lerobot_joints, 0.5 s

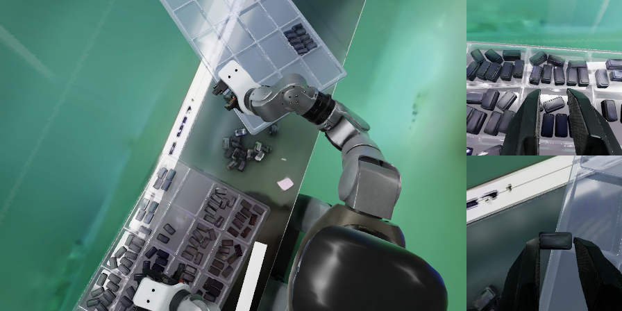R joints -14 -39 -19 -10 83 68 -52, 291 -297 77, 57 -23 -79, -38 -93 0, 26. L joints -10 16 3 -38 -31 69 19, 314 147 94, 84 -5 -54, -5 -100 1, 20. Camera 169 2 881, 8 -20 -98, -93 -36 0
{"right_j1.pos": -14.5, "right_j2.pos": -39.4, "right_j3.pos": -19.0, "right_j4.pos": -9.5, "right_j5.pos": 82.6, "right_j6.pos": 68.1, "right_j7.pos": -52.2, "right_grip.pos": 31, "left_j1.pos": -10.3, "left_j2.pos": 16.3, "left_j3.pos": 2.6, "left_j4.pos": -38.1, "left_j5.pos": -31.4, "left_j6.pos": 68.7, "left_j7.pos": 18.9, "left_grip.pos": 24}

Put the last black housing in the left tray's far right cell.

{"right_j1.pos": -26.0, "right_j2.pos": -29.4, "right_j3.pos": -8.0, "right_j4.pos": -9.4, "right_j5.pos": 85.4, "right_j6.pos": 69.5, "right_j7.pos": -65.3, "right_grip.pos": 17, "left_j1.pos": -10.3, "left_j2.pos": 16.3, "left_j3.pos": 2.6, "left_j4.pos": -38.1, "left_j5.pos": -31.4, "left_j6.pos": 68.7, "left_j7.pos": 18.9, "left_grip.pos": 23}
